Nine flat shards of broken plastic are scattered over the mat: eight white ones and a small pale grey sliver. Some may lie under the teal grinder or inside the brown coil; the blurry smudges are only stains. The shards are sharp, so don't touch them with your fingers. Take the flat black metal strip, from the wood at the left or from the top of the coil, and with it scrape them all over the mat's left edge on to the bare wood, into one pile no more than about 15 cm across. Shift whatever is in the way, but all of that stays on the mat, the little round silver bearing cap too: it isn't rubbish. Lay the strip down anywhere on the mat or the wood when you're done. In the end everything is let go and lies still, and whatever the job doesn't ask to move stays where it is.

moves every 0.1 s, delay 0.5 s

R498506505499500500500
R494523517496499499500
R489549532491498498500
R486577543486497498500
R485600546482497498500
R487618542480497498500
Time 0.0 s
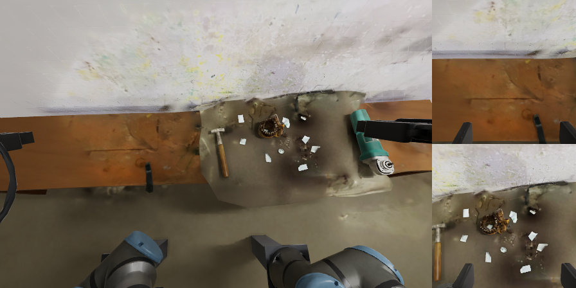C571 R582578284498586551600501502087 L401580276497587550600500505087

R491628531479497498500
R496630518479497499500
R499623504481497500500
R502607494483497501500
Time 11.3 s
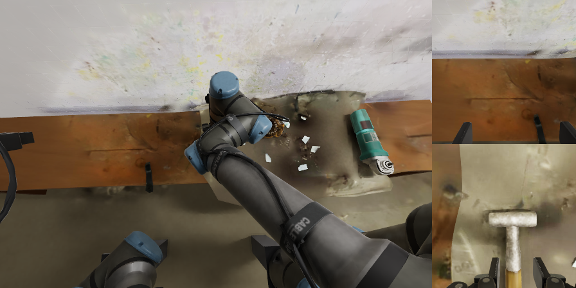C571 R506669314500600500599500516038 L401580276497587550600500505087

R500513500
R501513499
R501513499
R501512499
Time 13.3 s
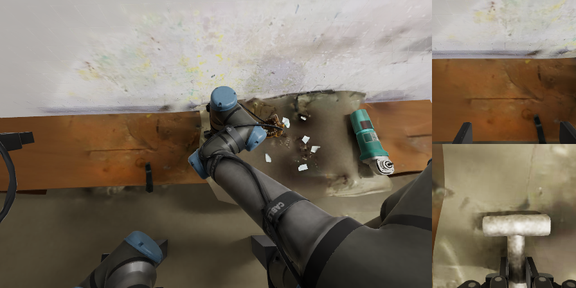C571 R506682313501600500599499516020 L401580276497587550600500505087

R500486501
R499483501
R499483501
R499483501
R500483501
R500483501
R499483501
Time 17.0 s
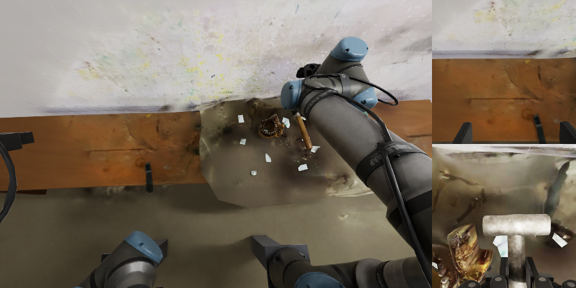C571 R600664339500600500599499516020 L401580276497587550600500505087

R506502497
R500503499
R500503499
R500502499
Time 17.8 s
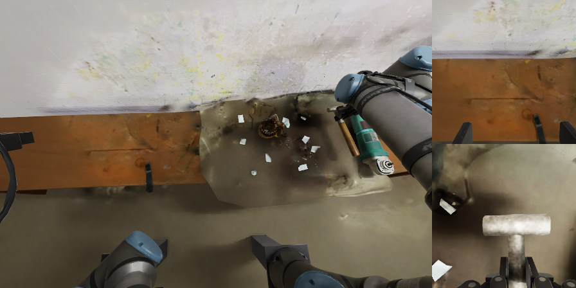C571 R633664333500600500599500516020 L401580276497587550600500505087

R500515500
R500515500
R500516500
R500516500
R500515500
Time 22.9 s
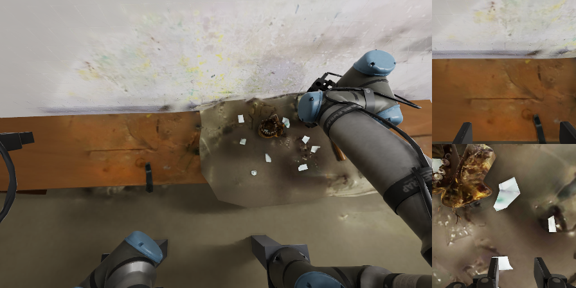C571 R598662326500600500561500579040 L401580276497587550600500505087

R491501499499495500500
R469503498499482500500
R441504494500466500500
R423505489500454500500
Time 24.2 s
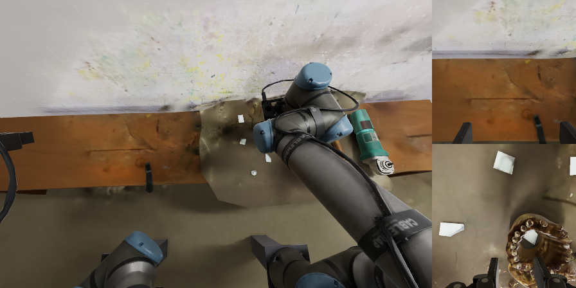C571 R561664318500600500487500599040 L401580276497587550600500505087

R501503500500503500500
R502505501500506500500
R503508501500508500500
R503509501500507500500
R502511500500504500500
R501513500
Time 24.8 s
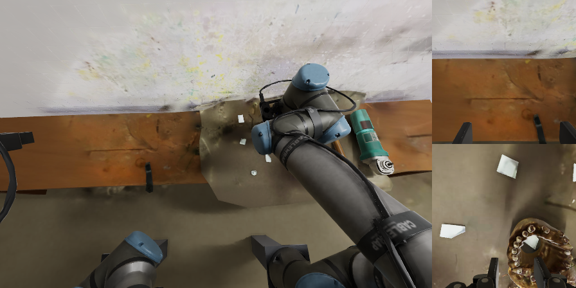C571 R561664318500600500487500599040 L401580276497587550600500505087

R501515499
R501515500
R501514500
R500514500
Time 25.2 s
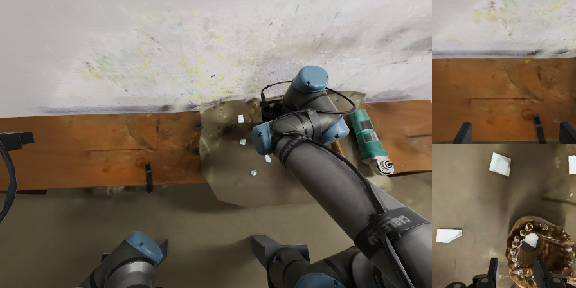C571 R562667318500600501496499600040 L401580276497587550600500505087

R500510499
R500510499
R500509499
R500510500
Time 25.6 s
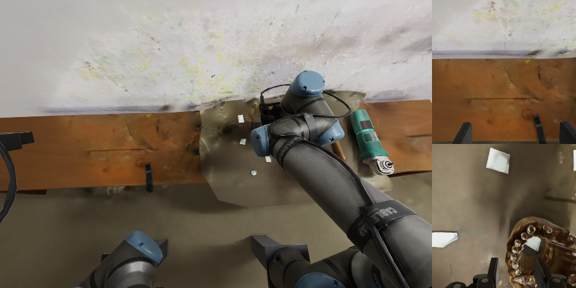C571 R562671318500600501496499600040 L401580276497587550600500505087

R500508500
R500507500
R500504499499500500494
R500502499499500500494
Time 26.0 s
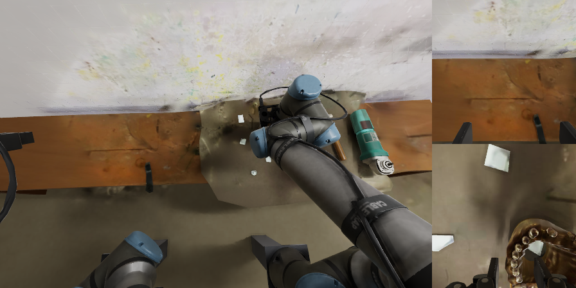C571 R562675318500600501496499600040 L401580276497587550600500505087

R500501499499500500488
R500501500500500500494
R500501501500500500489
R500501501500500500494
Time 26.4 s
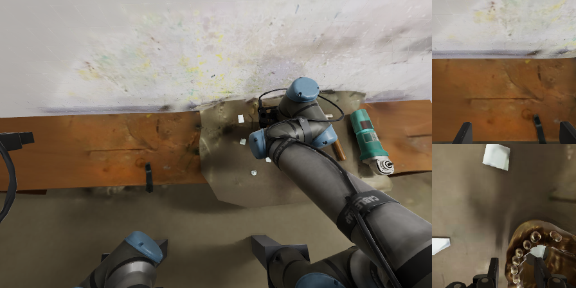C571 R562677318500600500496500600040 L401580276497587550600500505087

R501501500500500500488
R500500500500500500493
R500500500500500500477
R500500499500500500481
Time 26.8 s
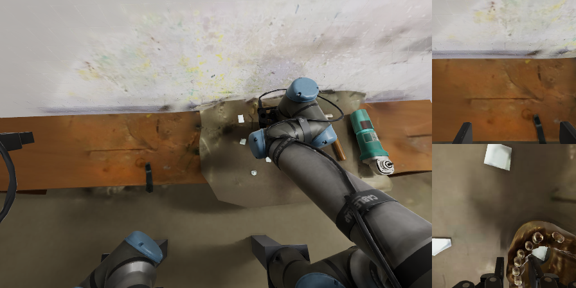C571 R562677318500600500496500600028 L401580276497587550600500505087

R500498500500500500481
R500496500500500500481
R500492500
R500488501
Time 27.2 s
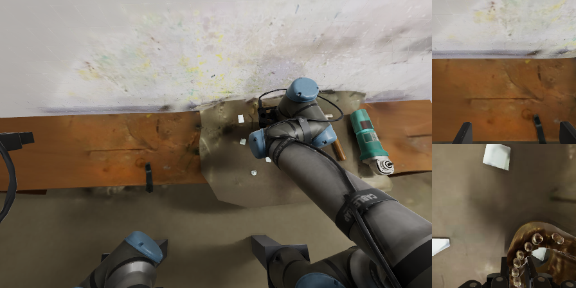C571 R562677318500600500496500600018 L401580276497587550600500505087

R499486502
R499487502
R499487502
R500487502
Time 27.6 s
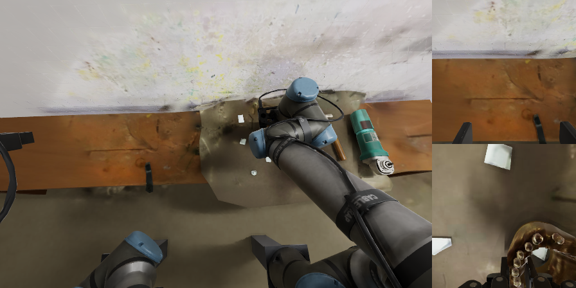C571 R562677318500600499496501600018 L401580276497587550600500505087

R500490502
R499495502
R499498501
R499498501
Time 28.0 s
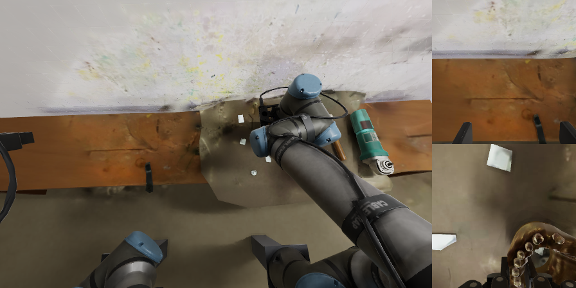C571 R562673318500600499496501600018 L401580276497587550600500505087

R499498501
R499498501
hold
hold
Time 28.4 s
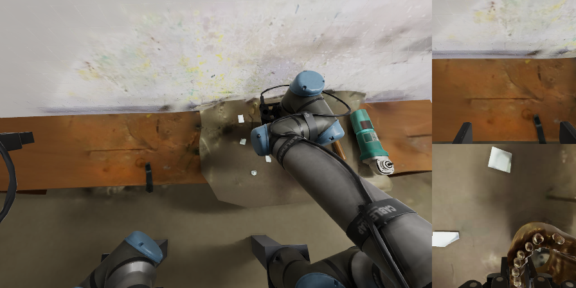C571 R562670318500600500496500600018 L401580276497587550600500505087

hold
R498500500500501500490
R490500498500503500490
R479500495500505500490
R467500491500507500490
R458500487500509500490
R451500483500511500490
R445500478500513500490
R442500474500514500490
R441501469500515500490
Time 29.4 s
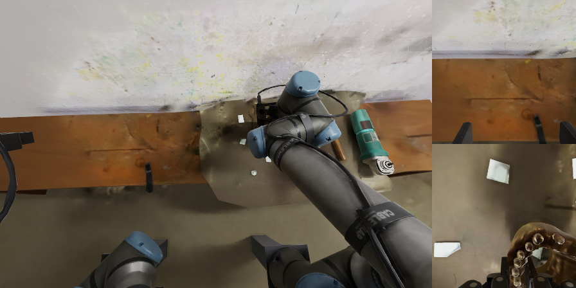C571 R556670316500600500501500600018 L401580276497587550600500505087

R441501466500515500490
R443501463500516500490
R446501462500516500490
R452501460500515500490
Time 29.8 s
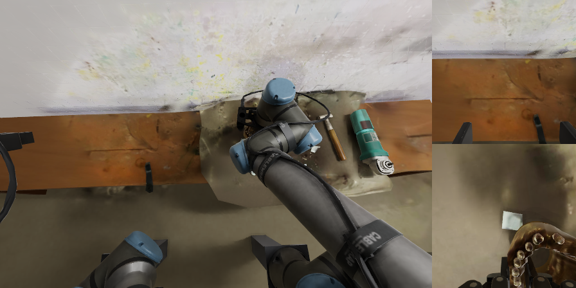C571 R537670309500600500516500599018 L401580276497587550600500505087

R456501461500514500490
R462501463499512500490
R468501467499511500490
R476501471499509500490
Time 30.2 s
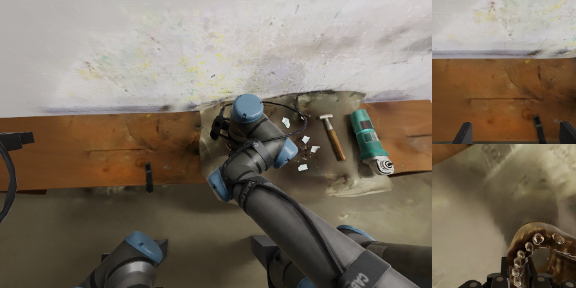C571 R516670296500600501535500594018 L401580276497587550600500505087

R483501478500507500490
R490501486500504500490
R496501494
R499501498
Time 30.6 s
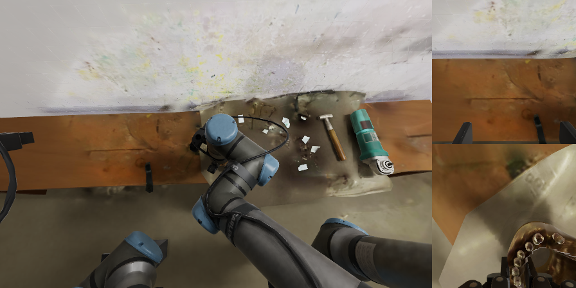C571 R502670282500600500550500587018 L401580276497587550600500505087

hold
hold
hold
R501506500
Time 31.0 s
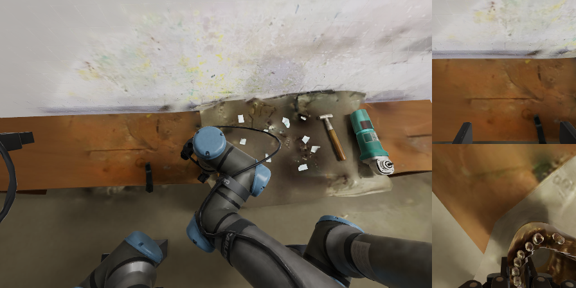C571 R497670276500600500555500583018 L401580276497587550600500505087

R501512500
R501516500
R501516500
R501512500
R501509499
R501504500
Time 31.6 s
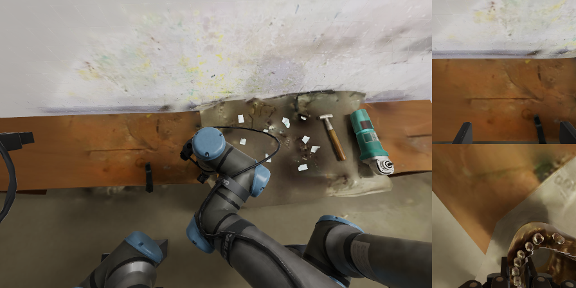C571 R497672276500600500555500583018 L401580276497587550600500505087

R501502500
R501501500500500499521
R500501500500500499521
R500500500500500500521
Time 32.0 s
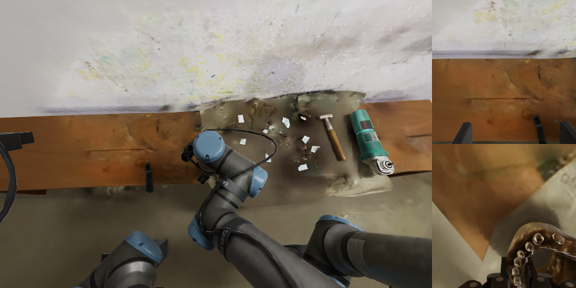C571 R497676276500600500555500583018 L401580276497587550600500505087

R500500500500500500513
hold
hold
R500495500
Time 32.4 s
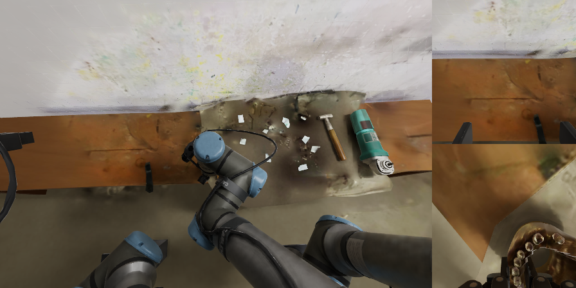C571 R497677276500600500555500583026 L401580276497587550600500505087

R500489500
R500484500
R500483500
R499484500
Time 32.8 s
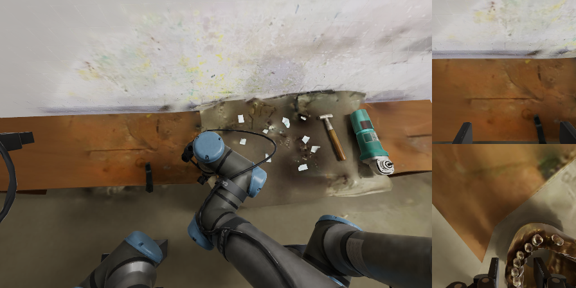C571 R497677276500600500555500583039 L401580276497587550600500505087

R499484500
R499484500
R499484500
R499484501
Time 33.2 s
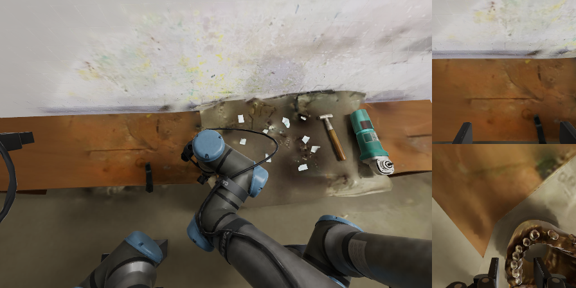C571 R498673276500600500555500583039 L401580276497587550600500505087

R499484501
R499489501
R500495500
hold
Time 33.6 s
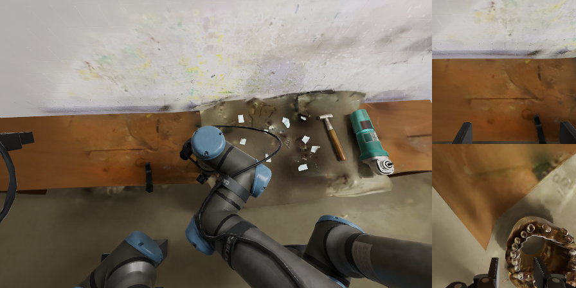C571 R498667276500600500555500583039 L401580276497587550600500505087

hold
hold
hold
R502499502499502501500
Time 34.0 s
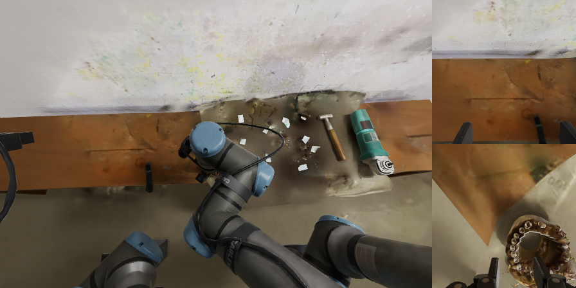C571 R497663276500600500555500583039 L401580276497587550600500505087

R506498507496509505500
R513496515493518510500
R519493524490527515500
R526488531488532519500
R532482537487536523500
R538475542488538526500
R544469545489538527500
R549464544491535526500
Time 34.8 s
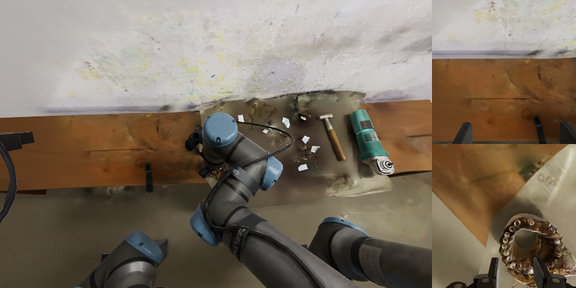C571 R501662280490599494569512571039 L401580276497587550600500505087

R551463539493531524500
R548466532495526521500
R540472524496520517500
R527482515498513511500
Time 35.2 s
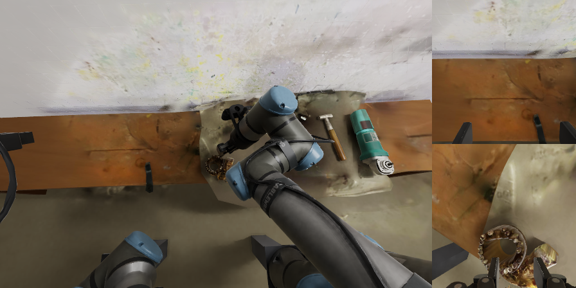C571 R514654295456589491584544530039 L401580276497587550600500505087

R513491507499506505500
R503498502
hold
hold
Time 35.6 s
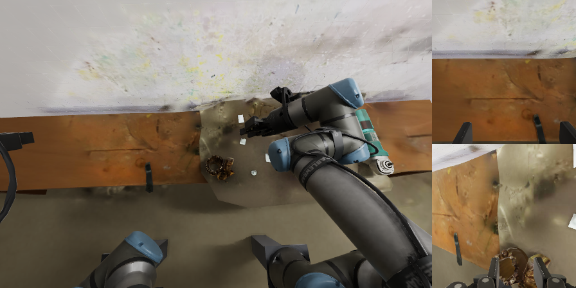C571 R531641307432574504574568498039 L401580276497587550600500505087

hold
L501513503498500499500
L506548509493500496500
L518597514485499493500
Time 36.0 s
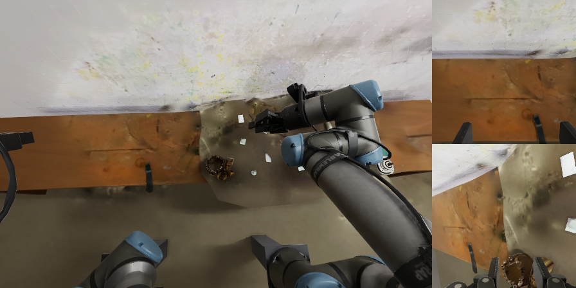C571 R534639309430571506570571493039 L401580276497587550600500505087

L535640509478499492500
L529600503483500496500
L539609488482500498500
L547617470480500501500
L544606470482500500500
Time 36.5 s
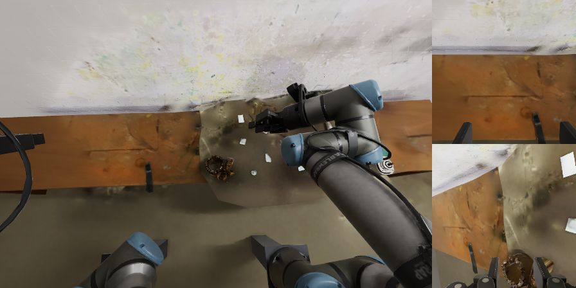C571 R534639309430571506570571493039 L403595278501590543600496506087

L538586460485501504500
L532571457488501505500
L533574452487501505500
L513531477494500502500
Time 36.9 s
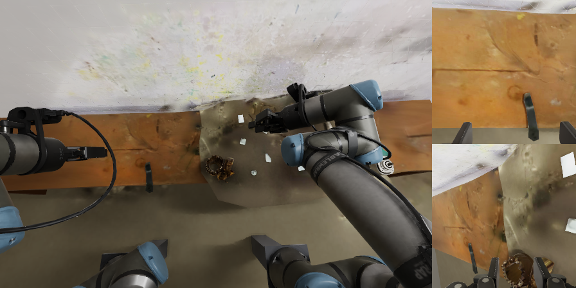C571 R534639309430571506570571493039 L418639276505598519599493508087

L503508494
hold
hold
hold
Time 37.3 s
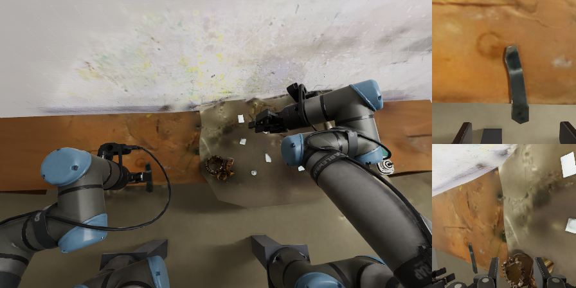C571 R534639309430571506570571493039 L432668261501600501600499507087

hold
L501502501
L502505501
L502508501
L502509501
L502510501
L501511500
L501513499
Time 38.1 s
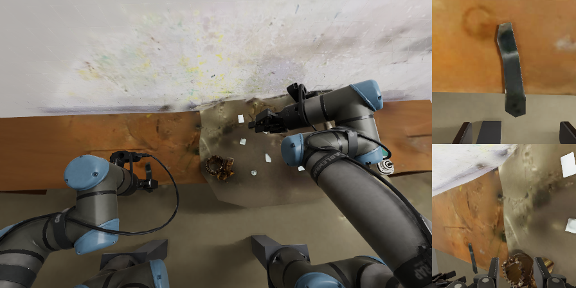C571 R534639309430571506570571493039 L433671259500600500600500507087

L500513499
L500514500
L500513500
L500513500
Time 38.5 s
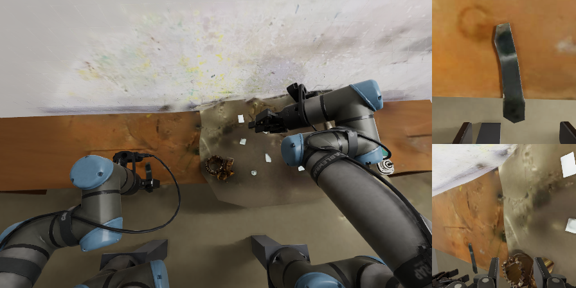C571 R534639309430571506570571493039 L433674260500600500600500507087

L500512499
L500509499
L500506499
L500505500
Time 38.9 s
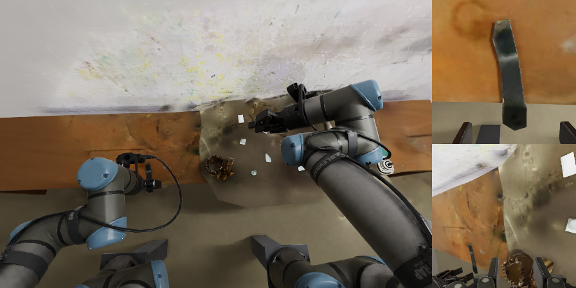C571 R534639309430571506570571493039 L433679260500600500600500507087

L500504500500501500460
L500502499500501500460
L500500499500501500460
L500500499500500500460
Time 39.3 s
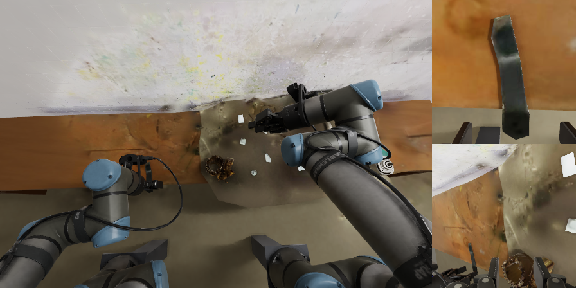C571 R534639309430571506570571493039 L433682260500600500600500507087

L500500500500500500460
L500500500500500500460
L500500500500500500470
L500500500500500500470
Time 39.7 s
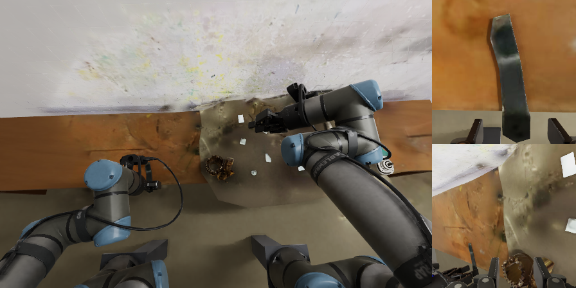C571 R534639309430571506570571493039 L433683260500600500600500507052

L500500500500500500470
hold
L500498500
L500496500
